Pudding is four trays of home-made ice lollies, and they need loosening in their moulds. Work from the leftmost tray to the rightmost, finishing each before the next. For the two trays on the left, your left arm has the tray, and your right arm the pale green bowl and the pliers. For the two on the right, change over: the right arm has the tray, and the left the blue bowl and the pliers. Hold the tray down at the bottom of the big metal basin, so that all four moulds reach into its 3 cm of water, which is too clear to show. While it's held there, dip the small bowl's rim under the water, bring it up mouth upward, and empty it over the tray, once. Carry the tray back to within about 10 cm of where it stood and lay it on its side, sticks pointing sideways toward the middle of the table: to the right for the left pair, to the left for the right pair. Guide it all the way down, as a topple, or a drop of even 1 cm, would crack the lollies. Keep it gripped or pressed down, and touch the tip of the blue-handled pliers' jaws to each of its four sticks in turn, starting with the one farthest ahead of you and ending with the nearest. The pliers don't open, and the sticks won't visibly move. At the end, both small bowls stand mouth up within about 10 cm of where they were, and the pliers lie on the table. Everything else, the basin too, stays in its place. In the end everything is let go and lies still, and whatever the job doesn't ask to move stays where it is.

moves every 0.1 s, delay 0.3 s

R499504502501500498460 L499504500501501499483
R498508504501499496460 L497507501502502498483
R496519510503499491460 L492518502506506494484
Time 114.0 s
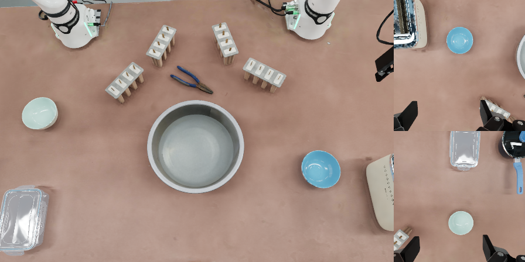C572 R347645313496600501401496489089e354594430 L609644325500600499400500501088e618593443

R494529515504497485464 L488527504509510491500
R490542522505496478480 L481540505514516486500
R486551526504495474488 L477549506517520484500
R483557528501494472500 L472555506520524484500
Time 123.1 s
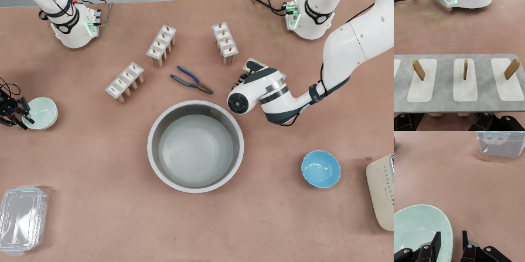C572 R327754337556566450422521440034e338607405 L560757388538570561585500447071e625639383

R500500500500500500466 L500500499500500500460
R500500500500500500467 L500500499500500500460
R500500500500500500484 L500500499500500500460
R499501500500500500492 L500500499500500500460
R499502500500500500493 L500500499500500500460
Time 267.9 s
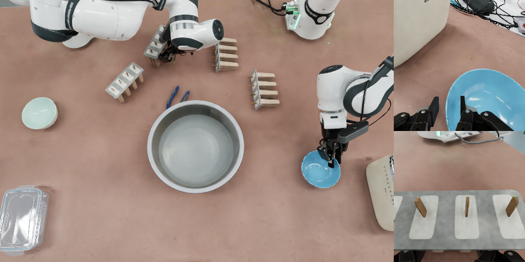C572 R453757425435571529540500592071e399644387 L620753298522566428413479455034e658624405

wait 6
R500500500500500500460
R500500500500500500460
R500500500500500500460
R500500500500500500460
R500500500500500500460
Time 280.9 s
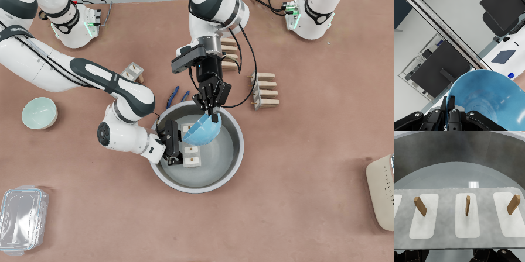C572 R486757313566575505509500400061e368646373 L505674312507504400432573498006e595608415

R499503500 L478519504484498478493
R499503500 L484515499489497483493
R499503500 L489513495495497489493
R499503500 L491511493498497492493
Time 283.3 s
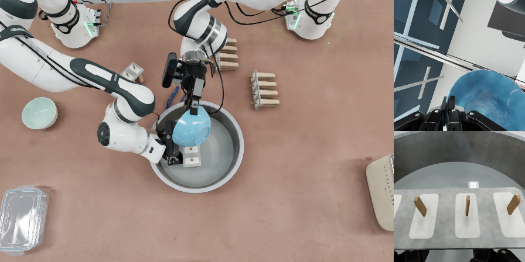C572 R486757313566575505509500400061e368647373 L493679318501468405467589469006e579623407

R499503500 L502502501
R499503500 L502502501
R499503500
R499503500
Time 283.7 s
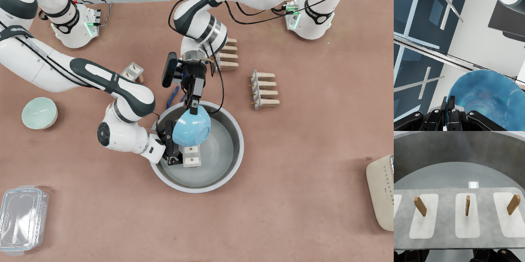C572 R486757313566575505509500400061e368647373 L493678318501468405467589469006e579622408

R499503500
R499503500
R499503500
R499503500 L505500496502500503493
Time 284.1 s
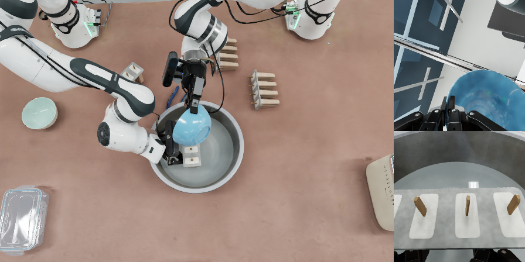C572 R486757313566575505509500400061e368647373 L493678319500468405468590469006e579622408

R499503500 L509500494504500505493
R499503500 L521498488510498512493
R499503500 L533497483515497518493
R499499500 L545497477519495523493
R499496500 L553498472520494526493
R499485500 L558506469518493525493
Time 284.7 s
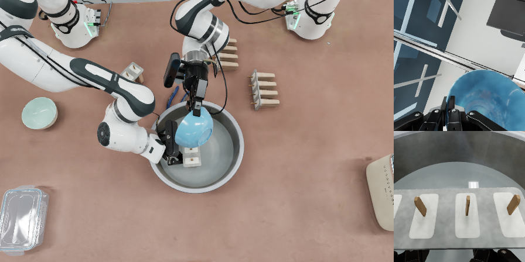C572 R486757313566575505509500400061e368647373 L496679316503472404463589473006e581620408

R499474500 L560514467516491523493
R500458503502501500490 L563525466514489521493
R501443507503501502490 L565533466513487520493
R502429520506501505490 L568538467513486520493
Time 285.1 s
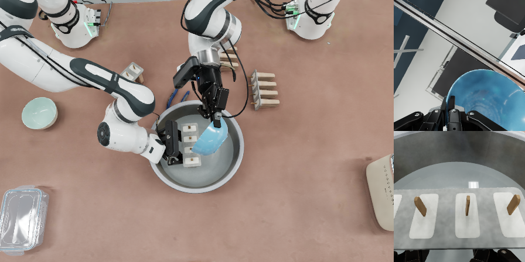C572 R486757313566575505509500400061e368646373 L511679307513493401445582486006e592613410

R502421532509501509490 L571539468513485520493
R501421551512502516490 L574540472514484521493
R499425565513502522490 L575540476514484522493e524495498
R493435578511502530490 L575541483514485523493e526493502
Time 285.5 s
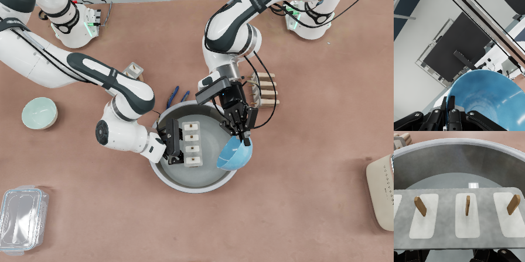C572 R488745314566575507507503400061e369639377 L536690295527512404431571489006e601611408

R486443584508501535490 L576541488514485524493
R476457587504500539490 L577542495512486526493
R468467587500499541490 L577544499511486527493
R459480584497497542490 L577546504508485529493
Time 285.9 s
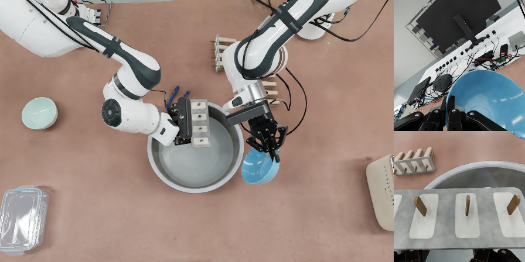C572 R493727334549585520506519402061e376624388 L560704288536533413419557488006e610610407

R454488580495496542490 L576547508506484531493
R451494576493495540490 L574547511503484532493
R449497572492495538490 L571545512501484532493
R447499570491494537490 L567543513498484532493
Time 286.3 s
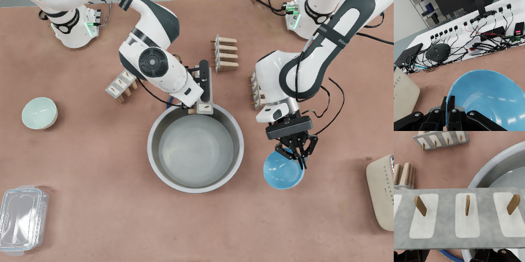C572 R489722359516596524504523403061e384614401 L581717288535550421409537483006e619608408

R445500569490494536490 L564541514496484531493
R444503567489494533490 L553538512496486528493
R445506567488494530490 L543538510496487525493
R446511565487495526490 L526537504497490519493e527519485
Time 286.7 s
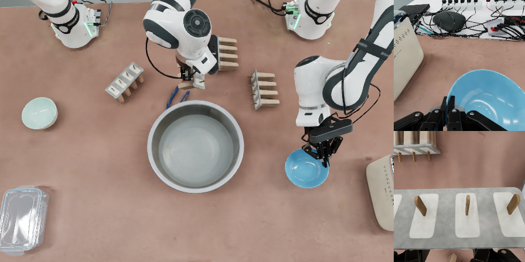C572 R479725384479595521504522403061e391611410 L605732293529563428406507468006e630608409

R448516563486496523490 L514537499497493514493
R451521558486498518490 L501534494498496509493
R454524554485499514490 L495531490498498506493
R461523543486500509490 L494524487497498503493e522526480
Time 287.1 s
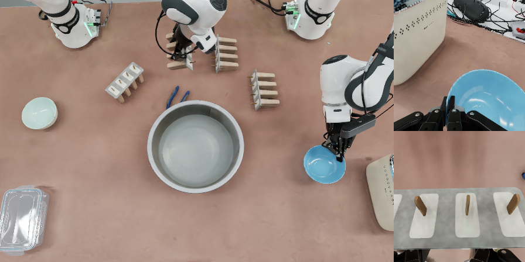C572 R467731409452587513506518402061e397611417 L621742300524566429411486456006e638610410

R467522533487500505490 L495518484496499503493e524525483
R475515518489500502490 L495513483496499503493
R481507506490500501490 L496509483497499503493
R486500496491500501490 L496506483497499502493
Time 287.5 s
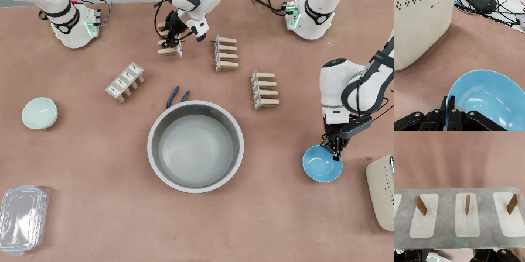C572 R456741429441580505505510401061e402612422 L621750302523568430413483455006e642614407

R490495491492500501490 L496505483497499502493e515516490
R492493490493500500490 L495505484497499502493e514516490
R492493490493500500490 L495505484497500502493
R492493490493500500490 L496505485
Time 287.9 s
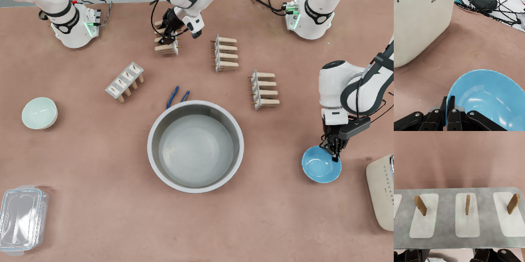C572 R452745435440580503505507400061e403612423 L621752302522568430413481454006e645616405

R491492490493500501490 L496505487
R491492491494499501490 L497505491
R492491493496499501490 L498504495
R493491494 L498503499
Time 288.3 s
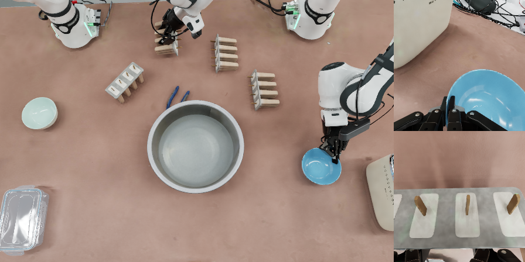C572 R452746434440580501504504400061e403612423 L621752299522566428413480455006e648618405

R495491495 L499503502
R496493497 L499503503
R498496499 L499503504
L499503504
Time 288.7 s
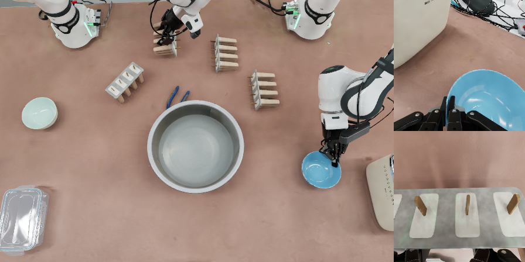C572 R451745433440580498505501400061e402612424 L620752297521566428414478455007e649620403

L499503504
R501502501 L499503504
R502502501 L499503504
R502502501 L499503504
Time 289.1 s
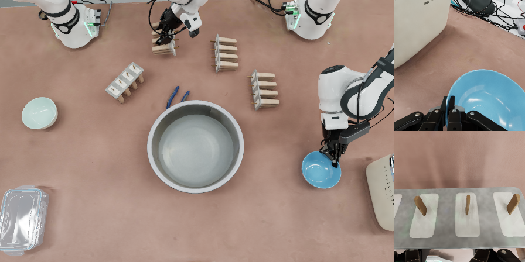C572 R450743432440580497505500400061e401610424 L620752297521566428414478455007e649620403

R502502501 L499503504
R502502501 L499503504
R502502501 L499503504
R502502501 L499503504
R502502501 L499503504
R502502501 L499503504
R502502501 L499503504
R502502501 L499502504
R501504501 L499502504501500499528
R501506501 L499501504501500499528
R500512500 L499499504501500499528
R500517500 L501495502501499499515e506499504
R500523499 L502488502e506495508
